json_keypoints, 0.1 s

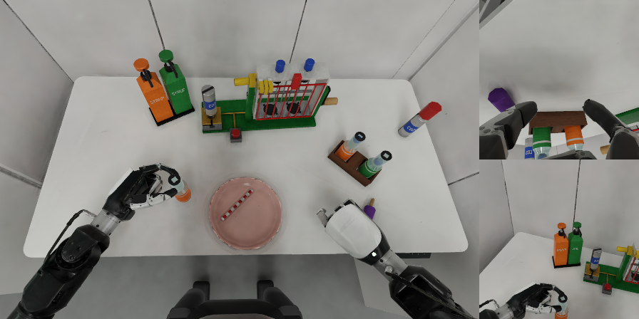R 265 -259 76, 53 -22 -82, 53 84 12, 47, tips 4 115 185, 6 185 179, 0 118 110, -25 125 117, -49 124 113. L 341 135 148, 3 -100 0, 100 3 -3, 26, tips 4 127 188, 4 171 184, 10 119 114, 34 124 118, 58 125 113. Camera 151 2 717, 40 -3 -92, -2 -100 3
{"right": {"points": [201.9, -232.5, 174.0, 247.7, -286.6, 71.6, 283.1, -230.7, 79.6], "thumb": [3.9, 115.1, 185.4], "index": [5.7, 184.6, 179.3], "middle": [0.3, 117.5, 110.1], "ring": [-24.8, 124.8, 116.8], "little": [-48.8, 123.8, 113.4]}, "left": {"points": [337.0, 254.5, 148.4, 363.8, 135.3, 147.4, 317.4, 133.9, 148.8], "thumb": [3.8, 127.0, 188.3], "index": [4.1, 170.8, 184.4], "middle": [9.7, 119.3, 113.6], "ring": [34.5, 124.1, 117.9], "little": [58.3, 125.3, 112.7]}}

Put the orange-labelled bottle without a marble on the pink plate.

{"right": {"points": [194.7, -264.0, 167.3, 240.1, -327.6, 69.1, 279.1, -265.3, 74.4], "thumb": [4.0, 116.0, 185.2], "index": [5.8, 183.8, 179.2]}, "left": {"points": [333.4, 222.6, 157.6, 336.1, 102.3, 157.2, 316.1, 103.5, 157.4], "thumb": [3.8, 126.9, 188.4], "index": [4.0, 170.7, 184.4]}}
